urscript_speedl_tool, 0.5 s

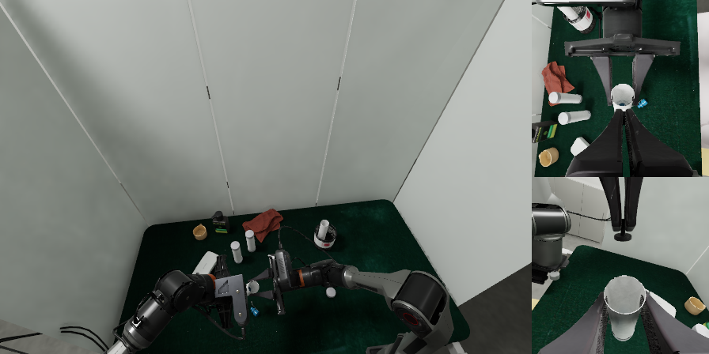R -59 741 270, -97 21 -9, -16 -31 94, 31. L -86 670 243, 47 81 35, 16 31 -94, 3. Camera 975, -2 71 70, 100 3 0

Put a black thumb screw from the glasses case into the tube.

speedl(in_tool([0.000, 0.000, 0.000, 0.00, 0.00, 0.00]), a=5) # right
rq_move(255) # right
speedl(in_tool([0.019, -0.005, 0.073, 0.02, 0.06, -0.02]), a=5) # left
rq_move(255) # left
